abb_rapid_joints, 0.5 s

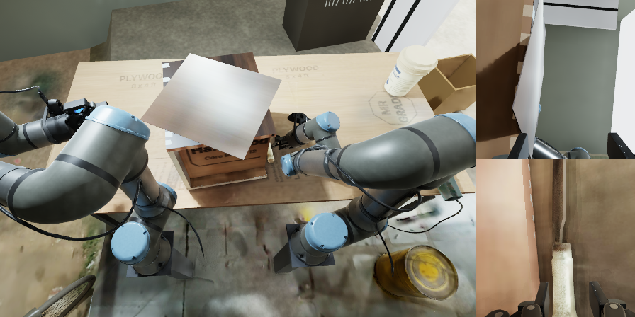R joints -74 -95 -144 -9 112 21, 415 -222 54, 24 44 -86, 3 -89 -45, 40. L joints -21 -86 -105 -169 51 84, 336 332 418, 32 -95 1, 9 4 100, 74. Camera -162 -15 1014, 48 -3 -88, -6 -100 0
T_ROB_R: MoveAbsJ [-73.9,-95.3,-144.4,-8.8,112.1,21.4], vmax, fine, tool0;
T_ROB_R: g_MoveTo 39.6;
T_ROB_L: MoveAbsJ [-21.3,-85.8,-104.6,-169.4,51.2,84.4], vmax, fine, tool0;
T_ROB_L: g_MoveTo 74.1;

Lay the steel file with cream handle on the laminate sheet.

T_ROB_R: MoveAbsJ [-67.4,-94.7,-142.1,-14.4,102.9,23.4], vmax, fine, tool0;
T_ROB_R: g_MoveTo 39.2;
T_ROB_L: g_MoveTo 74.2;
